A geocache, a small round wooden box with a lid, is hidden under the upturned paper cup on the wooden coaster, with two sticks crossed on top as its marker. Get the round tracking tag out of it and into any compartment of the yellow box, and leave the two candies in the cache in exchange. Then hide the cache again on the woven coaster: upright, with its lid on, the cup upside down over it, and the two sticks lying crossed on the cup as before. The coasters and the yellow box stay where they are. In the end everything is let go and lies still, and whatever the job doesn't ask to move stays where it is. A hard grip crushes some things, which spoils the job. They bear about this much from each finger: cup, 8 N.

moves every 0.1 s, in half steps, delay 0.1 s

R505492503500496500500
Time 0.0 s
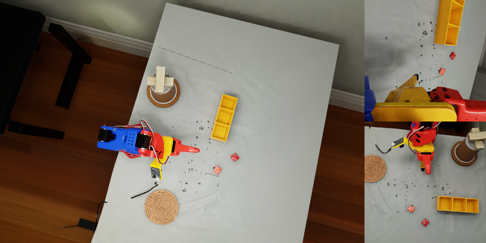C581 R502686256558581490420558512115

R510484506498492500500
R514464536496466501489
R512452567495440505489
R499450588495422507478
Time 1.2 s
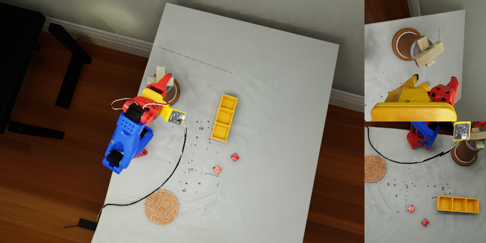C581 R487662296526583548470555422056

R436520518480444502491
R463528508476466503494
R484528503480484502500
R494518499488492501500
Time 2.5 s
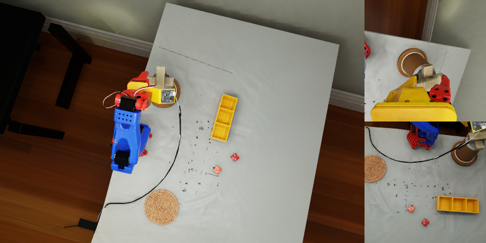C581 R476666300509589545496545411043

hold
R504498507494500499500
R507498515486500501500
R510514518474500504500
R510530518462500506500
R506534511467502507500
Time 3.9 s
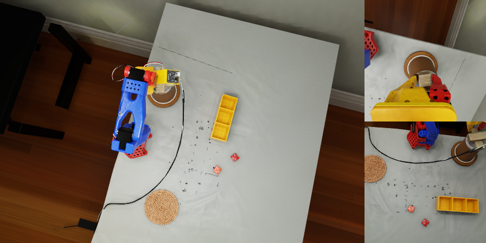C581 R477673304503599515498515401025

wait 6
R504484499510502498490
R507470496518504496490
R534468485522524495490
R558472475521542493490
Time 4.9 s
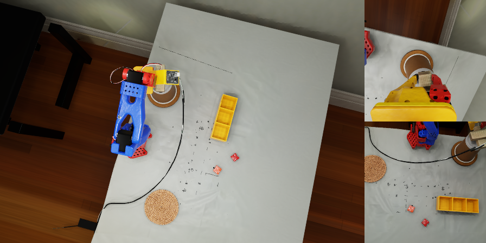C581 R479670305506597524496525403025

R576502453498560500490
R585532437480572510490
R567570441477560515490
R547596453481544514490
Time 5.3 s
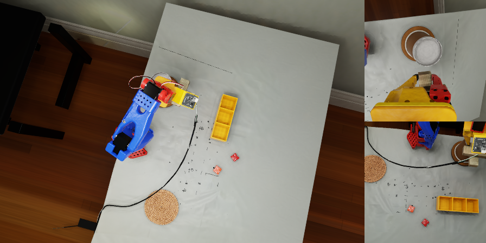C581 R494671296515597520458524413025

R524604468488526511490
R511604477495516505490
R501584484497508505490
R495564487495506505490
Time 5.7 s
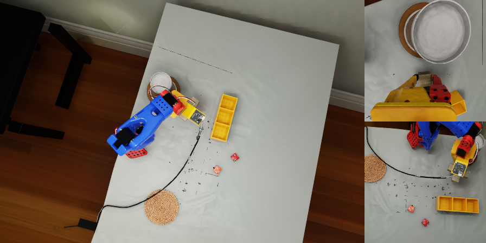C581 R499692291513598512442517420025

R496544493
R496534491
R498518492
R498508492
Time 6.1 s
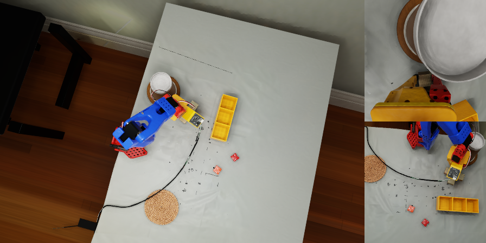C581 R499700291512599511442516420025

R499504494498502502514
R499502494498502502512
R499502494498502502510
R499502494
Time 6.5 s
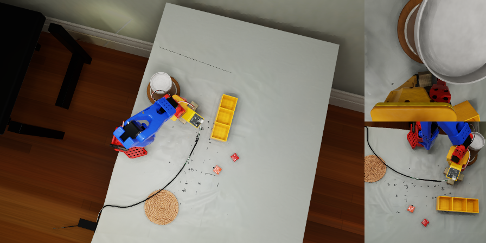C581 R499700291512599511441516421035

R499502494
R499502496
hold
hold
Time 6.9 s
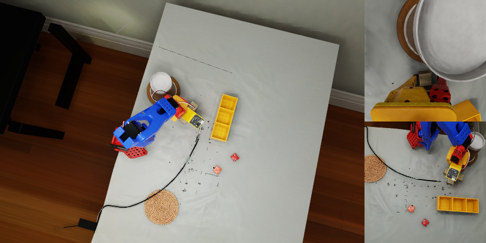C581 R499700290512599511440516421035

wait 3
R500486498502500500500
R498472498502500498500
R498442502503494495500
R500418508503488495500
R500404518504462489507
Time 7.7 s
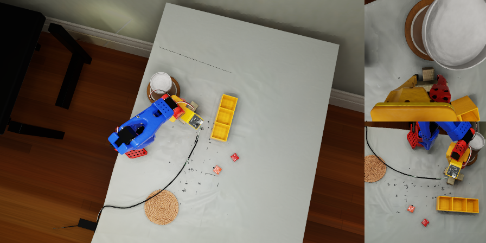C581 R498693289510599509442513420035

R497400523503436485507
R494424528503424483511
R492450530501420484507
R489466527497420484511
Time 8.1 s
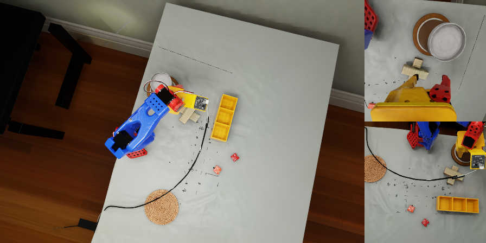C581 R498676293514598515485517403046

R487476527498420482508
R487482527498420480511
R488484529500420480508
R485488528498420480511
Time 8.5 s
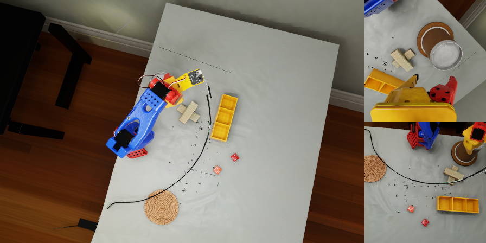C581 R496672298516596521544511411059

R485490526497420478508
R485492526499422478510
R483492526499426478507
R484498520498438482508
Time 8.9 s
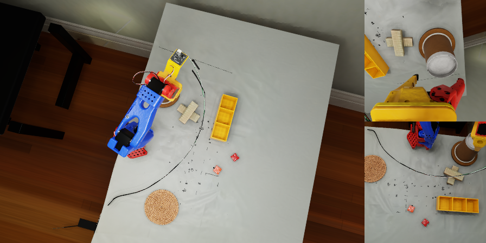C581 R493671302516595526587498451071

R485502516497448486505
R488504513500464490505
R492506510502476491500
R495504505501486496500
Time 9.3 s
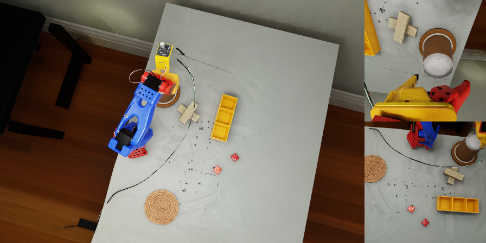C581 R491671304516594530598489481078

R495498503
R497496505
R497498505
R495498503
R497496503
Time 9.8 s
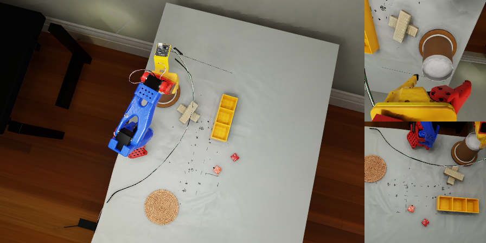C581 R490672304516594529598488484079

R498496502
R498496502
hold
hold
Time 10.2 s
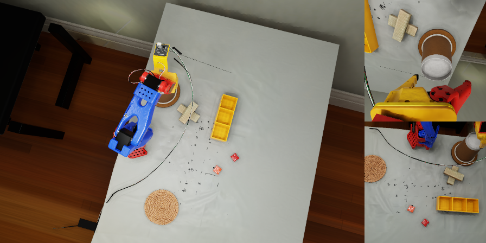C581 R490672305516594530598488485079

hold
R508512498502506500500
R516524497502512500500
R511534496498510502500
R507538496498506502500
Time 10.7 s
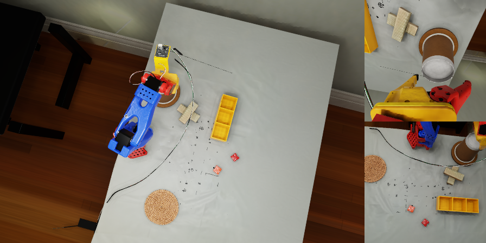C581 R491675305517593532598487484079

R495526495497498503495
R485510497497494503495
R490500500500498502495
R496500499500500500495
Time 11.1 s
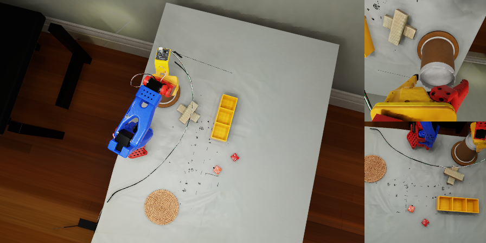C581 R490678305517594531598488485075

R500502498498500500495
R500504498498502502495
R500502498498502502495
R500502498498502500495
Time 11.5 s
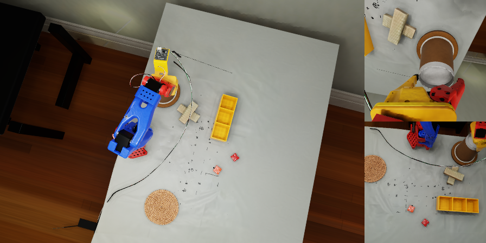C581 R490678305517593532598488485069

R500502498498502500495
R500502498500500500495
hold
hold
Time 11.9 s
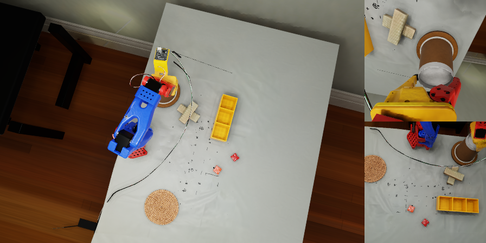C581 R490678305516594531598488485063

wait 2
R500500500500500500495
R500500500500500500495
R500500500500500500495
R500500500500500500507
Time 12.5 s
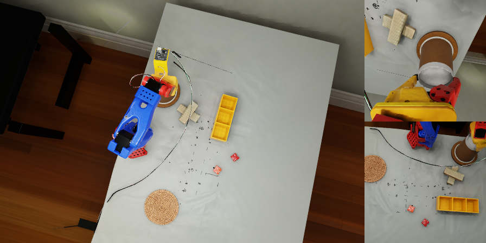C581 R490678305517594531598488485063

hold
hold
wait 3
R500484500
R500468500498500500500
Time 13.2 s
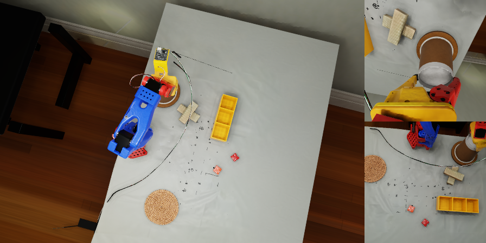C581 R490678305516594531598488485063

R503448503
R503442503
R507440505507504496500
R511442506509506496500
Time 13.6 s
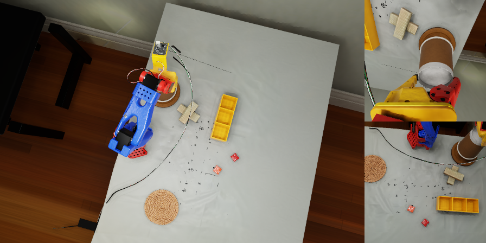C581 R490668305517593532598488485063

R542456524509512494500
R572470540511522494500
R597500543507528496500
R612520544505530497500
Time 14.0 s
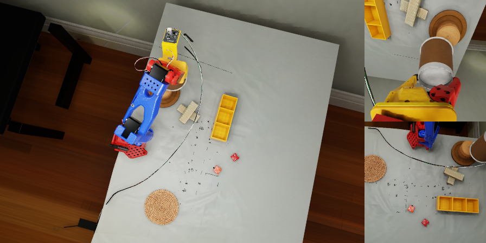C581 R500661311523591535596485475063

R598556530497526503500
R581582517491522508500
R546572504491512508500
R519550502
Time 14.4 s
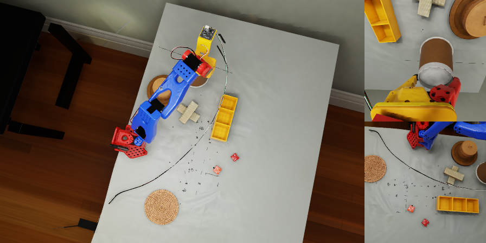C581 R517674316524593526591488461063

R506534499
R503524497
R506508499
R506500499
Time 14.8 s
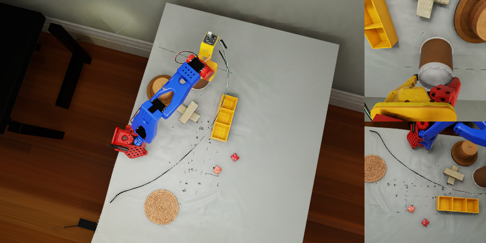C581 R518681316524594525591488460063

R504500499502504500514
R504500499502502500512
R506498499502502498508
R504498499
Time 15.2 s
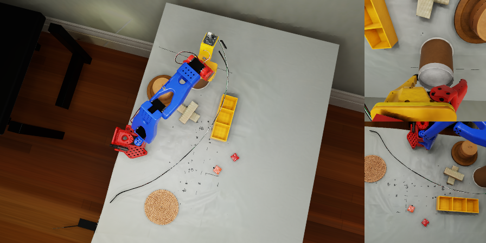C581 R518682316524594525591488460074

hold
hold
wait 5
R503490497
R505482495498502502500
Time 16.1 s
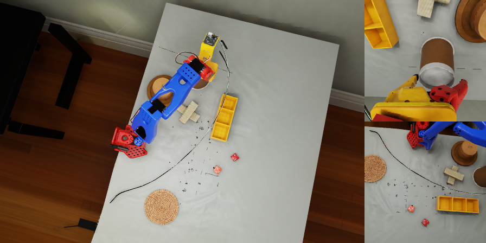C581 R519681316525593526590487459074

R498464500
R486456503498498502500
R458468497495492505500
R434484490493488508500
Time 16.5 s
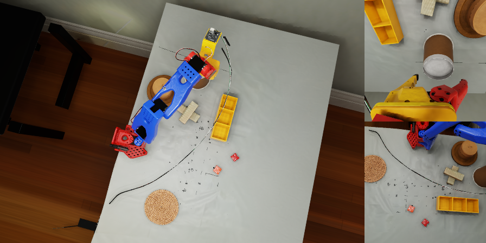C581 R518674315525593526590488459074

R416500481490486512500
R412516472488488513500
R429528474490490510500
R447532481491490508500
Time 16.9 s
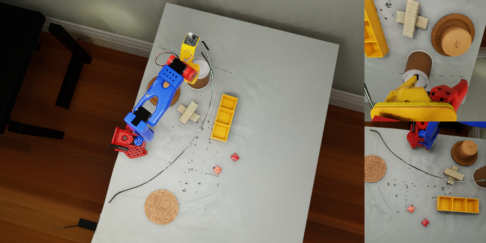C581 R502675310514597519594493467074

R469532488495494505500
R485530495
R492516500
R495504503
